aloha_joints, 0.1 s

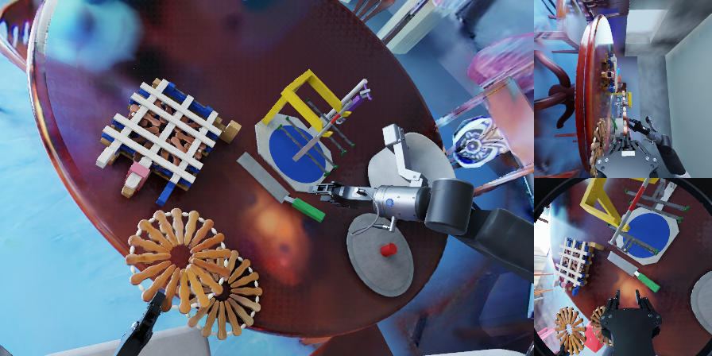R joints 30 92 -55 -123 135 18 -36, 373 -296 135, 44 21 -87, -29 -89 -36, 35. L joints 19 51 65 -108 -114 -28 -42, 222 44 92, 78 -62 0, 0 0 100, 6. Camera 136 197 697, 38 -51 -77, -22 -86 46
[0.324, 0.891, 1.135, -1.880, -1.991, -0.489, -0.733, 0.08, 0.526, 1.608, -0.962, -2.143, 2.361, 0.313, -0.623, 0.49]

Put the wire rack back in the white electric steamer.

[0.324, 0.891, 1.135, -1.880, -1.991, -0.489, -0.733, 0.00, 0.552, 1.610, -0.938, -2.040, 2.437, 0.353, -0.564, 0.50]
